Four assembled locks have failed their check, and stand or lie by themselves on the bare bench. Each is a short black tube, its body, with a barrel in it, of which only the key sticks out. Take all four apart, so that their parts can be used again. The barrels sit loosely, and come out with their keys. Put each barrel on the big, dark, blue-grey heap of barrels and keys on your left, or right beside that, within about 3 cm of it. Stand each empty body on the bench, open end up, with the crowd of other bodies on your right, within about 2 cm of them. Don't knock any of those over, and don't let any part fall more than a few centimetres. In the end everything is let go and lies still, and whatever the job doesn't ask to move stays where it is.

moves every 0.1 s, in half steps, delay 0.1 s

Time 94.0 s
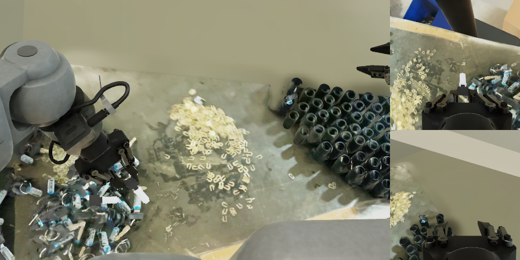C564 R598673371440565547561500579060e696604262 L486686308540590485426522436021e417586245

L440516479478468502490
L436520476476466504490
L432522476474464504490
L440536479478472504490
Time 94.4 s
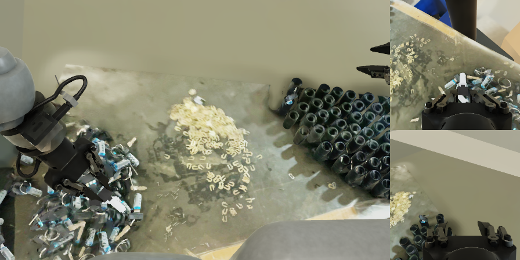C564 R598673371440565547561500579060e696604262 L474689303543588479444508418021e419578245

L451546484486480503490
L477546490492490501490
L488544495e488542501
L498524498
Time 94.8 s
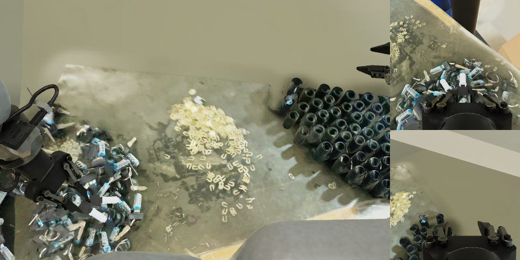C564 R598673371440565547561500579060e696604262 L467697300544586476454499411021e418580246

L498506500
L496502502
L496502502
L496502500
L496502500
L496502500
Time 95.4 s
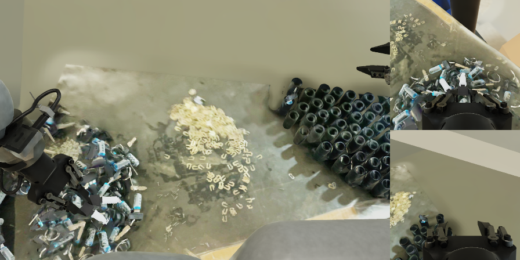C564 R598673371440565547561500579060e696604262 L467699300545586476454499411021e417583246

hold
hold
hold
L500500500500500500515
L500500500500500500515
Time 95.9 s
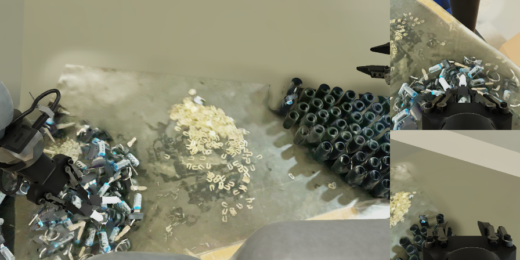C564 R598673371440565547561500579060e696604262 L466699300544586476454499411021e417582246

L509470507500500500512
L519438512
L562446544504504498500
L601470565506506499500
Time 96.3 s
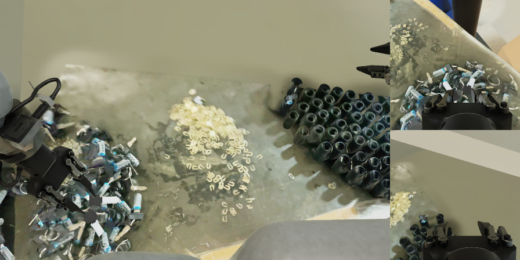C564 R598673371440565547561500579060e696604262 L469692303544587476454498411034e418584246

L628484573513514493488
L633484586519516490488e520710568
L648484599529530490492e532634615
L654486600535542493500e540602636
